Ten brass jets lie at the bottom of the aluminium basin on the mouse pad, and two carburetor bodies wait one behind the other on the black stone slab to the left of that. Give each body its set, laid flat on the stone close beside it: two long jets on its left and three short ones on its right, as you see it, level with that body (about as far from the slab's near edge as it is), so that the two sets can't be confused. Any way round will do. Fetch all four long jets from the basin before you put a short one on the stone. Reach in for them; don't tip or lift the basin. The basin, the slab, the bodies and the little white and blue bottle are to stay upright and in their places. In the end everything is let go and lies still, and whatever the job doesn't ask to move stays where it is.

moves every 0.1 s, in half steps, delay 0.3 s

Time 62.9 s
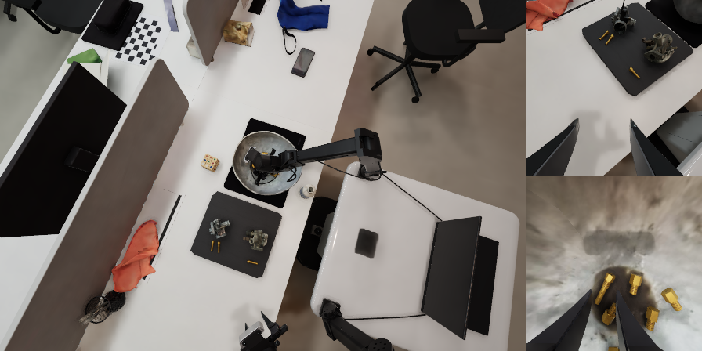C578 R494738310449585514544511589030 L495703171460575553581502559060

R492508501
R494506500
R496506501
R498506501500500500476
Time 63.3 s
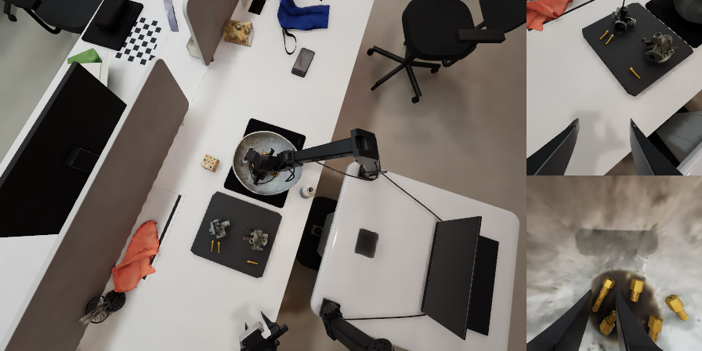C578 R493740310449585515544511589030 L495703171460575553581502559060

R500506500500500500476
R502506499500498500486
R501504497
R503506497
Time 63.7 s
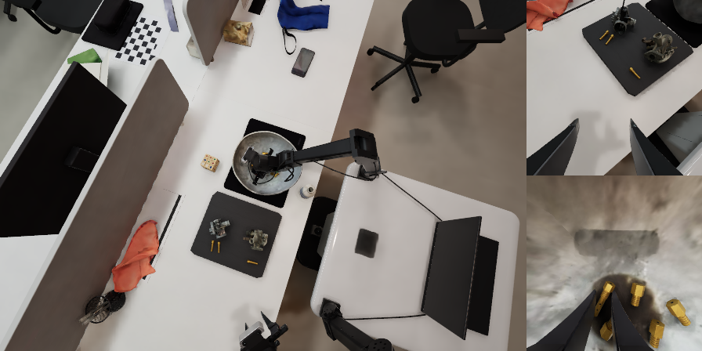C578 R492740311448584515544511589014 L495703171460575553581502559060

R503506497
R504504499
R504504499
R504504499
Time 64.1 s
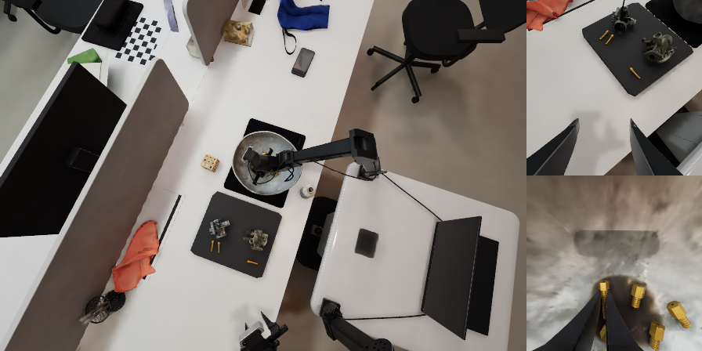C578 R492740311448584515543511589008 L495703171460575553581502559060

R504504499
R504504499
R504502499
R504502499
R504502499
R504502499
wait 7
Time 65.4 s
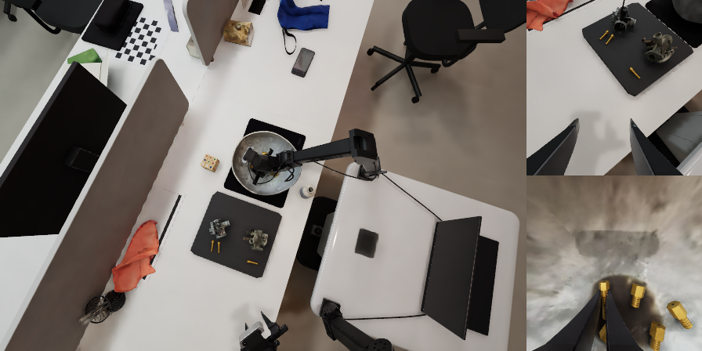C578 R492740311448584515543511589008 L495703171460575553581502559060

hold
R503474497
R506448494
R503412482503500503500
R491382478506498513500
R487372466509498516500
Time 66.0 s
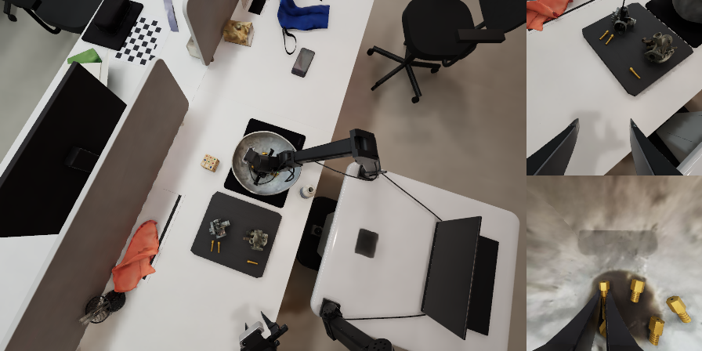C578 R494740310451586514543510590008 L495703171460575553581502559060

R490376461511498513500
R493406452513498513491
R493430446511498513491
R491446446510500511492
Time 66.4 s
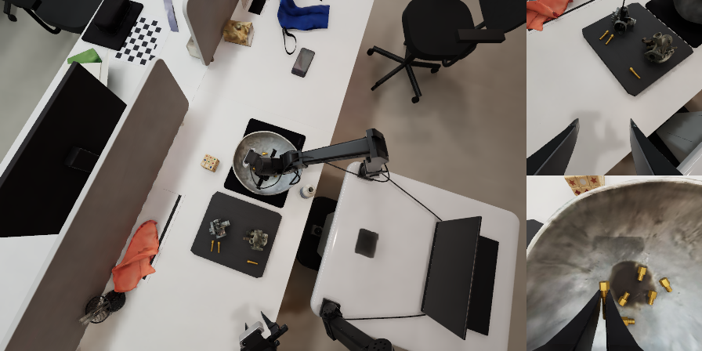C578 R495723303450585514540508591008 L495703171460575553581502559060

R488456443509500514492
R488470439509500514492
R488480437509498514492
R485476435509498516492
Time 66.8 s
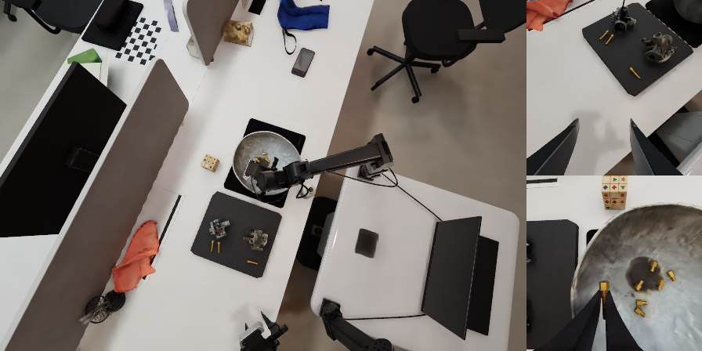C578 R497713291447583516535504593008 L495703171460575553581502559060

R485476433510500518492
R487476433509500516492
R487478433507498516492
R487476433507498516492
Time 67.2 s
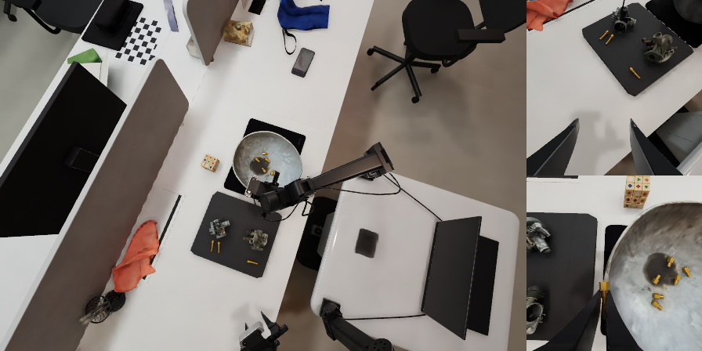C578 R498712277445581518531500595008 L495703171460575553581502559060

R485476433507498516492
R486478431507498516492
R487478433508498518492
R488476432508498518492
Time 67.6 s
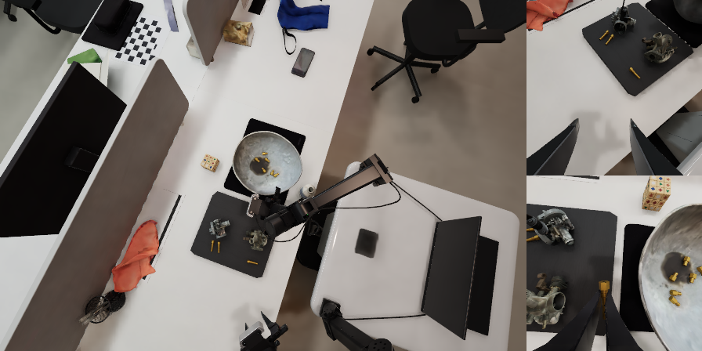C578 R498712263441578520526496596008 L495703171460575553581502559060

R488474430506498519492
R488476430504500520492
R488478432504500520492
R488478432503498522492
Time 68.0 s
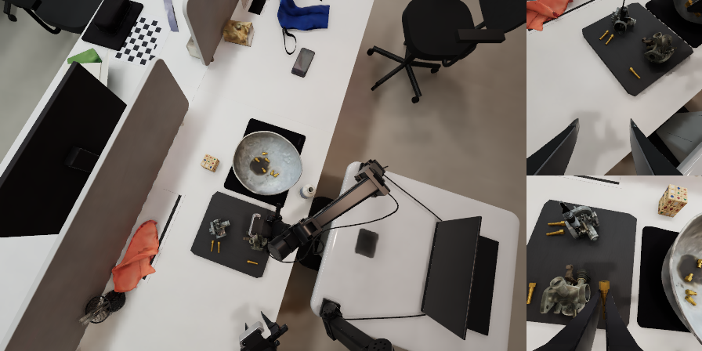C578 R499712250438575520522492597008 L495703171460575553581502559060

R488476430500498525492
R488474430498500526492
R485484429497500524492
R486496431499500521492
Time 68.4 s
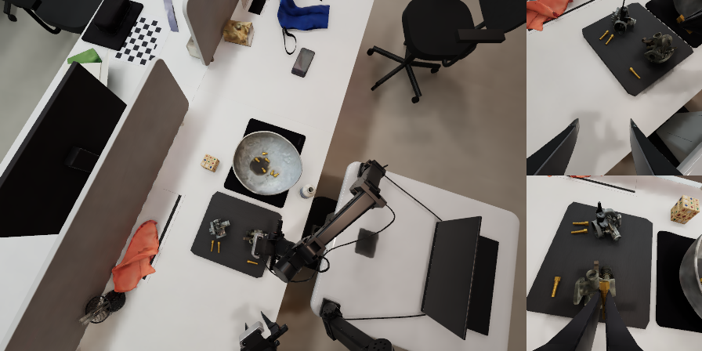C578 R500712236433571520518489598008 L495703171460575553581502559060

R489502440500500519492
R489520459503500516492
R484534476503500516492
R478542484502502514492
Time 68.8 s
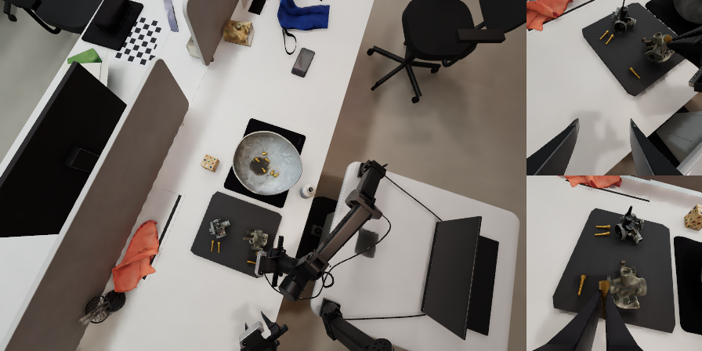C578 R500715221426565518514489598008 L495703171460575553581502559060

R473536488504500511492
R472524492505500509492
R472514497503502510492
R471506501501502510492
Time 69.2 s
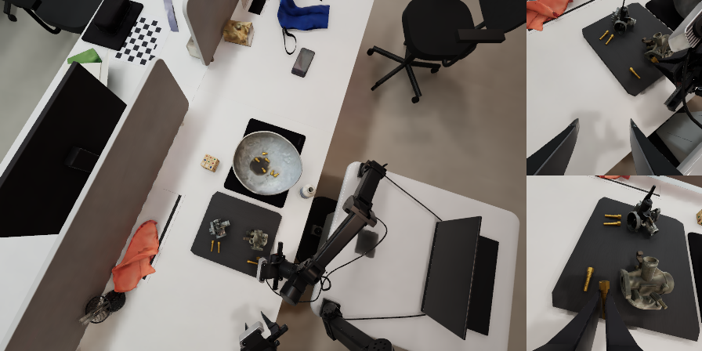C578 R500724216425563518512485598008 L495703171460575553581502559060

R473494502499504511492
R473490500499504511492
R475490502499504509492
R476490504499504509492
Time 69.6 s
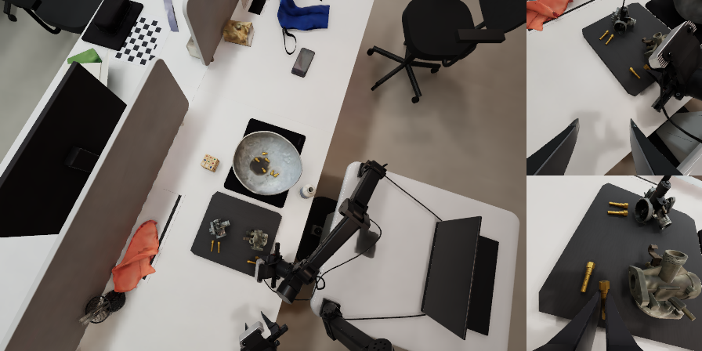C578 R498733216426564520509480598008 L495703171460575553581502559060

R474490504497504509492
R475490502497504509492
R477488499497502509492
R479488500497502509492
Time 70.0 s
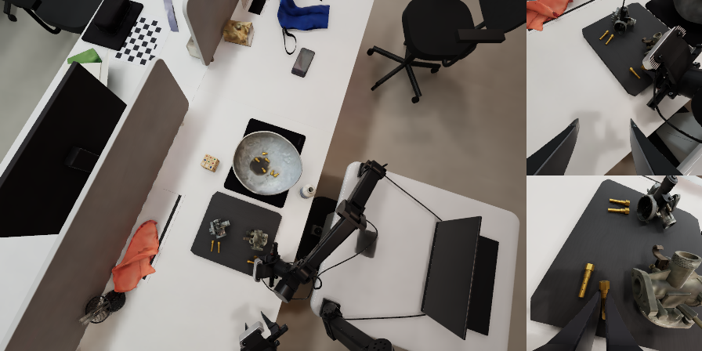C578 R497736216426564521509479597008 L495703171460575553581502559060

R478488503497504509492
R480488502495504510514
R482488502496504508510
R484488501496502508507
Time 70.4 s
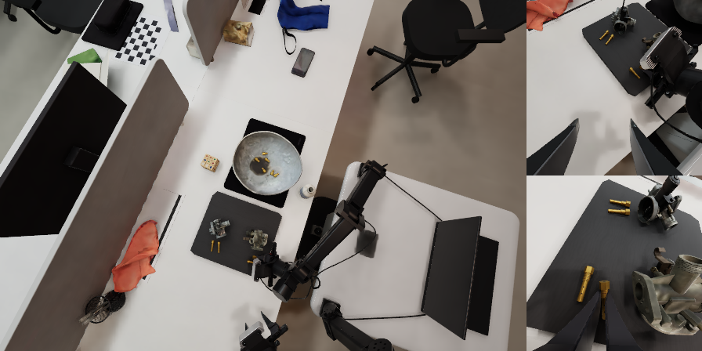C578 R495736216425563521509478597008 L495703171460575553581502559060

R485480499494502508500
R485480499494502508500
R487480500496502508500
R491482499496502506500
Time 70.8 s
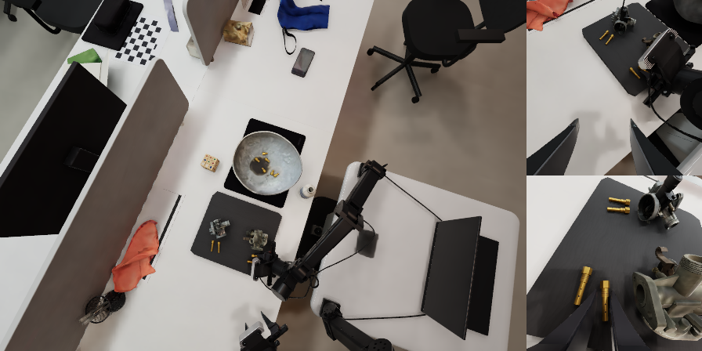C578 R495738216425563522510478597017 L495703171460575553581502559060

R495484497
R496490499
R498494501
hold
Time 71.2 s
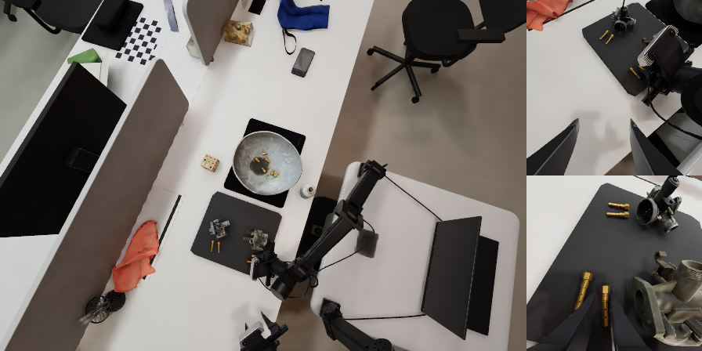C578 R493737216424562521510480597017 L495703171460575553581502559060

hold
hold
R508480499499500503500
R515460499496502506500
